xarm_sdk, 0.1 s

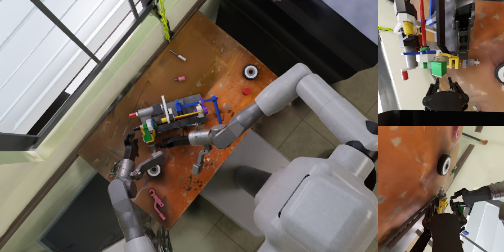R 452 126 61, 63 61 -49, 10 56 82, 48. L 546 176 87, 41 -57 -72, -63 40 -67, 29. Camera 368 78 1330, 3 -6 -100, -78 -62 1
right.set_servo_cartesian([452.2, 125.8, 60.8, 120.5, 17.0, 144.0])
right.set_gripper_position(561)
left.set_servo_cartesian([545.8, 175.6, 87.3, -136.9, -11.0, -132.7])
left.set_gripper_position(340)

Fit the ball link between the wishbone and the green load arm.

right.set_gripper_position(567)
left.set_servo_cartesian([545.0, 194.8, 84.0, -142.5, -12.3, -125.1])
left.set_gripper_position(348)
